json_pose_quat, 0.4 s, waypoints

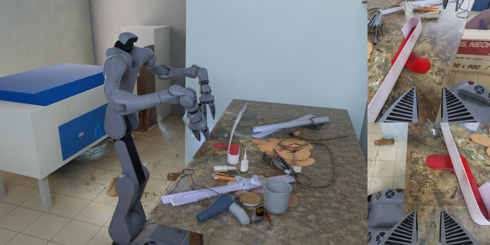R 383 -105 126, 8 50 -86, 99 1 10, 40. L 312 235 136, 36 -57 -74, -89 -44 -10, 44. Base. Camera 917 -1728 848, -35 87 -34, 93 37 0
{"right": {"position": [0.383, -0.105, 0.126], "rotation": [0.150, -0.671, -0.693, -0.218], "gripper": 0.040}, "left": {"position": [0.312, 0.235, 0.136], "rotation": [0.149, 0.781, -0.509, 0.331], "gripper": 0.044}, "base": [0.000, 0.000, 0.000]}

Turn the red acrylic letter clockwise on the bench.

{"left": {"rotation": [0.148, 0.781, -0.509, 0.331], "gripper": 0.043}, "base": [0.019, 0.005, 0.000]}
